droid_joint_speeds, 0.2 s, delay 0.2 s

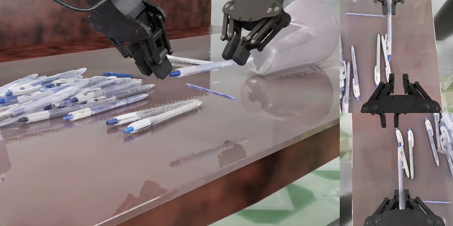R joints 11 16 -58 -82 -18 29 42, 241 90 62, 0 57 -82, 100 1 1, 9. L joints 16 48 20 -89 10 -6 -57, 222 228 71, 1 -57 -82, -100 -1 0, 16. Camera -132 496 160, 74 -60 -30, -63 -77 -1

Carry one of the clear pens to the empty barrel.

[-0.01, 0.01, 0.00, -0.02, 0.00, 0.01, 0.00, 1.00, -0.01, -0.01, 0.01, 0.01, 0.00, 0.00, 0.00, 0.79]
